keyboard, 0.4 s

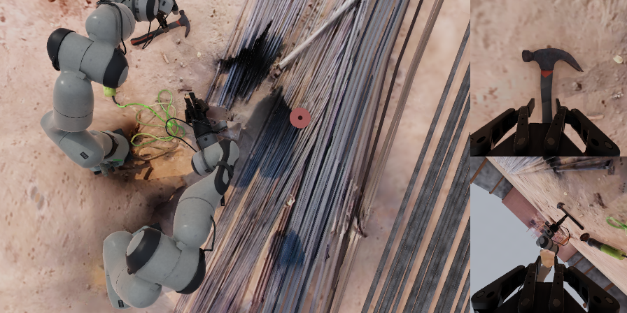R -179 1069 320, -40 1 92, -65 71 -28, 32. L -344 1277 748, 2 100 -1, 41 -1 -91, 52. Camera 1305, 1 100 7, 100 -1 0

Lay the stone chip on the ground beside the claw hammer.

R> d1 w1 x32 L> d13 r63 s32 k6 e3 l6 z4
